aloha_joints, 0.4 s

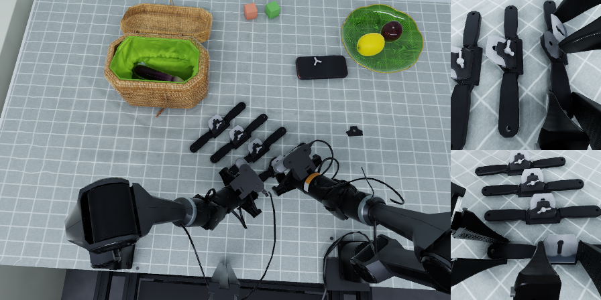R joints 38 85 -17 -7 -16 5, 224 -106 46, 52 45 -72, 65 -76 -1, 44. L joints -71 104 -34 -45 -23 26, 174 -37 16, 45 -52 -73, -76 -65 0, 24. Camera -4 32 878, 30 1 -95, 5 -100 0
[-1.242, 1.814, -0.596, -0.786, -0.409, 0.458, 0.24, 0.663, 1.489, -0.289, -0.125, -0.288, 0.087, 0.44]

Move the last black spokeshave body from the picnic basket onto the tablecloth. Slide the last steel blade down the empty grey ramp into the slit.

[-1.242, 1.814, -0.596, -0.786, -0.409, 0.460, 0.01, 0.649, 1.539, -0.357, -0.159, -0.263, 0.112, 0.39]
